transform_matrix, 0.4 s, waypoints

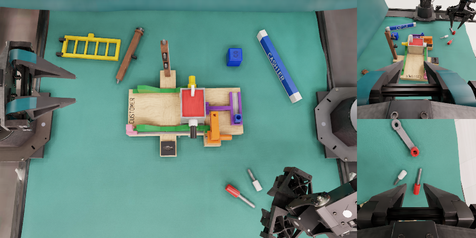R -198 -193 90, -4 9 -99, -89 45 8, 30. L 23 216 248, 8 -93 -35, -100 -9 0, 40. Camera -130 10 673, 22 0 -98, 0 -100 0
right matrix: -0.456 -0.889 -0.044 -0.198 -0.888 0.451 0.093 -0.193 -0.063 0.082 -0.995 0.090; gripper: 0.030
left matrix: 0.028 -0.996 0.083 0.023 -0.352 -0.088 -0.932 0.216 0.935 -0.003 -0.353 0.248; gripper: 0.040

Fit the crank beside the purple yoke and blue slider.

right matrix: -0.002 -1.000 -0.007 -0.219 -1.000 0.002 0.025 -0.228 -0.025 0.007 -1.000 0.078; gripper: 0.031
left matrix: 0.028 -0.996 0.082 0.023 -0.352 -0.087 -0.932 0.216 0.936 -0.002 -0.353 0.248
